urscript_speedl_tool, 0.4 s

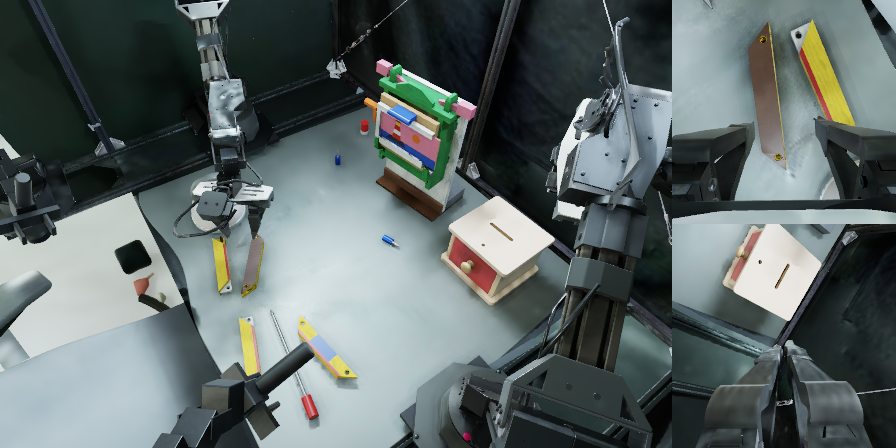R 300 435 441, 16 89 43, 32 -46 83, 0. L -202 709 585, -2 96 -27, -99 2 15, 47. Camera 794, -1 76 65, 100 1 0

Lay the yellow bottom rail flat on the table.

speedl(in_tool([0.000, 0.000, 0.001, 0.00, 0.00, 0.00]), a=5) # right
rq_move(255) # right
speedl(in_tool([-0.012, -0.019, 0.039, 0.00, -0.03, -0.18]), a=5) # left
rq_move(56) # left
